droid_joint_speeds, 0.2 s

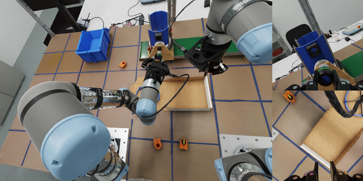R joints 108 -105 101 -85 -90 248, 317 -132 338, 0 0 -100, 75 66 0, 22. L joints -126 -106 -138 51 119 18, 439 59 286, 97 -12 -20, -19 -90 -39, 27. Camera -2 2 859, 40 24 -89, 9 -97 -22

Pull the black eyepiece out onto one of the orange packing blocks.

[0.00, 0.00, 0.00, 0.00, 0.00, 0.00, 0.75, -0.04, 0.04, 0.00, -0.16, -0.02, 0.10, 1.00]
